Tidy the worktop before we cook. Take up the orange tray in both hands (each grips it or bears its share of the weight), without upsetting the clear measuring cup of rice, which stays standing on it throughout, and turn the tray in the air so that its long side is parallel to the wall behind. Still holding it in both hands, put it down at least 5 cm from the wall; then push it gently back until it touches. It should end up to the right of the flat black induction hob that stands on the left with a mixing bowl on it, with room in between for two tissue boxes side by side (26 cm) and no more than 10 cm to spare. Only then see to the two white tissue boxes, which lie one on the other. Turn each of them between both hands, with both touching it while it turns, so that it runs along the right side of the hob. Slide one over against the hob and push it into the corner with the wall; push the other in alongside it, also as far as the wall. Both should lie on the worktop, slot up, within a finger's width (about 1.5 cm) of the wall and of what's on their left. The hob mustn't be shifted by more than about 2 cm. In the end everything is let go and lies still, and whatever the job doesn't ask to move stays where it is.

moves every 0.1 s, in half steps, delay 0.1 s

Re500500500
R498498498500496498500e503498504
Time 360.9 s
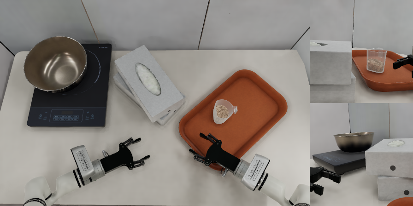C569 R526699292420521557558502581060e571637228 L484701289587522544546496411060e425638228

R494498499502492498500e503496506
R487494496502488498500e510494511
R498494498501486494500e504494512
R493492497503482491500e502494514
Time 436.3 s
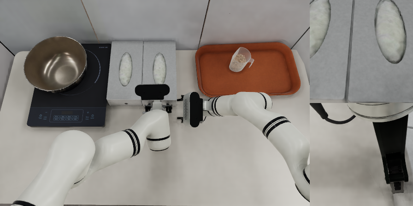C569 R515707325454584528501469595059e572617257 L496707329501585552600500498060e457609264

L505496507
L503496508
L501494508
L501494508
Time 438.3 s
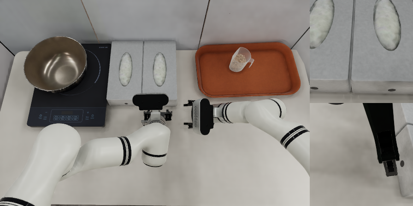C569 R523703316453584527501469595059e585617249 L494703319502584554600499498060e448608267

R549484464 L461486457e449514498
R548478456 L455484446
R550482456 L456484450
R535490475 L467492471
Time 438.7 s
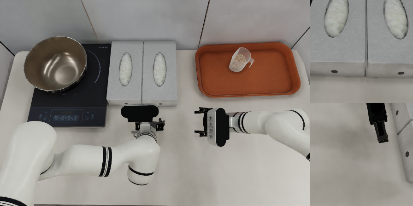C569 R531698308453584528501469595059e595615242 L487698310502584554600499498060e439609267

R527492478 L474494474e472514490
R525488476 L477492469e470518488
R527490478 L475496469
R522492483 L480496475
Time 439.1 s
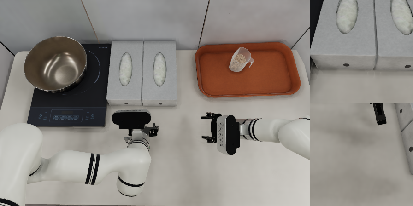C569 R535697304453584528501469595059e600613238 L484696306502584555600499498060e434610266

R518494485 L483498478
R515496490 L487500482
R513496492 L488500486e486518488
R511496490 L489500483e484520486
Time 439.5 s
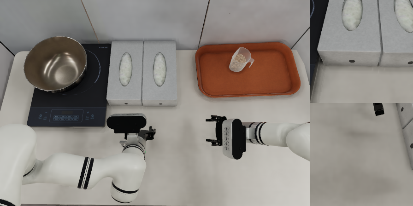C569 R537695302453584528501469595059e603612235 L481695304501583555600500498060e431610266

R511496490 L489502479
R511496490 L493502481
R509496493 L492500485
R507498495 L492502487
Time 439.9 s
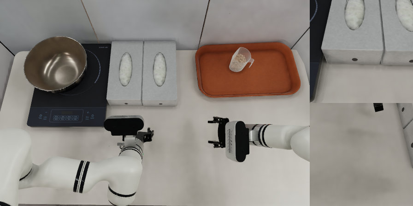C569 R539694300453584528501469595059e604611233 L480694302501584555600499498060e429612264

R504498497 L495504491e495510493
L497504492e497510492
L499506490
L499506490
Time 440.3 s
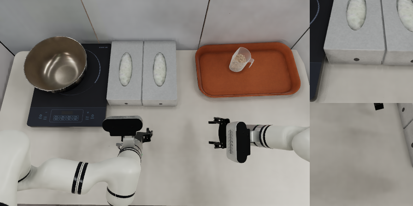C569 R539694300453584528501469595059e604611233 L479694302501584555600500498060e428613264

L499506490
L501504492
L501502496
hold
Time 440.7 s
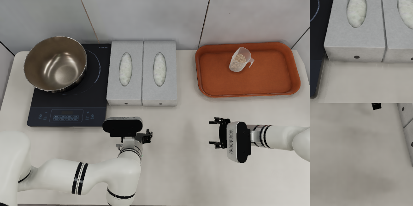C569 R539694300454584528501469595059e604611233 L479694301501584554600500498060e428613263

hold
hold
hold
hold
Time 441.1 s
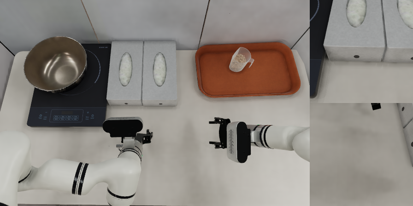C569 R539694300454584528501469595059e604611233 L479694301501584554600500498060e428613263

hold
hold
hold
hold
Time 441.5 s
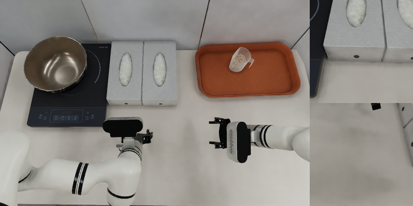C569 R539694300454584528501469595059e604611233 L479694301501584554600500498060e428613263

hold
hold
hold
hold
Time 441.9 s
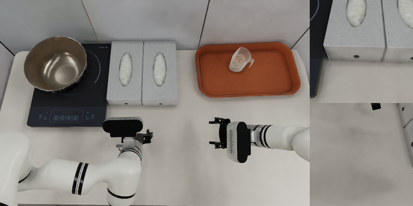C569 R539694300454584528501469595059e604611233 L479694301501584554600500498060e428613263

done
